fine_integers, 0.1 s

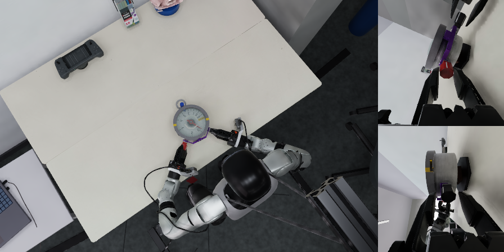R 227 -57 60, 79 62 0, -2 3 -100, 40. L 247 90 60, 61 -79 0, -31 -24 -92, 24. Camera 76 163 1440, 17 -10 -98, -56 -83 -1
22704,-5653,5995,-14391,7271,-6803,4038,24714,8958,6029,-10710,18152,-20821,2391

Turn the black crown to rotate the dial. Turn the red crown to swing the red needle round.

22671,-5639,5949,-15129,6097,-8081,4138,24708,8945,6037,-10696,18141,-20836,1808
